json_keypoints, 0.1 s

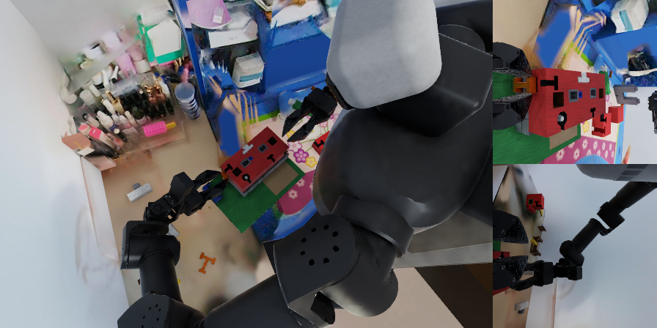R 200 -70 217, 25 97 0, 97 -25 0, 15. L 326 91 75, -25 -83 -50, -96 29 -1, 23. Camera 111 304 1000, 17 -30 -94, -86 -51 0
{"right": {"points": [169.5, -186.3, 216.8, 182.7, -65.8, 217.3, 216.9, -74.7, 217.3]}, "left": {"points": [355.5, 191.1, 134.7, 305.2, 97.5, 74.9, 346.7, 85.0, 75.2]}}

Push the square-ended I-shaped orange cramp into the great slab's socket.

{"right": {"points": [169.6, -186.4, 216.8, 182.9, -65.8, 217.2, 217.2, -74.8, 217.2]}, "left": {"points": [353.9, 186.2, 135.0, 314.7, 89.1, 75.5, 333.8, 83.3, 75.7]}}
